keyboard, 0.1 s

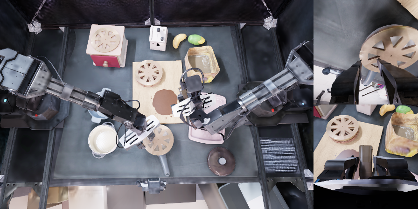R 100 723 279, -21 67 71, 96 -1 30, 24. L -42 808 110, 17 97 -20, 78 -1 62, 25. Camera 874, 0 95 32, 100 1 0

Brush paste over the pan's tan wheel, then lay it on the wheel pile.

R> x24 L> f2 s1 x1
